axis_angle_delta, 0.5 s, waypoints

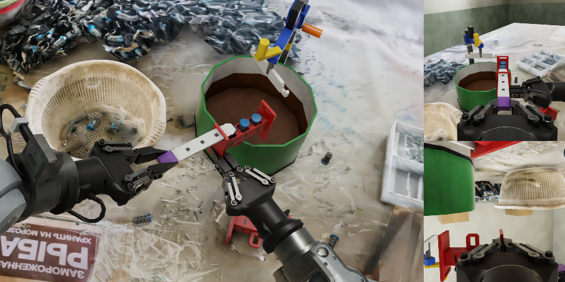R 459 51 156, 87 50 0, -50 87 0, 5. L 405 135 212, 46 -78 -42, -87 -50 -1, 22. Camera 9 197 851, 55 -17 -82, -9 -99 14

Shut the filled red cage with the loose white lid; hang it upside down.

right position: -0.6 0.9 0.0; rotation: 0.15 0.92 0.37 0.1; gripper: 0.0
left position: 0.7 -1.4 -0.1; rotation: 0.87 0.05 -0.48 0.3; gripper: 0.0
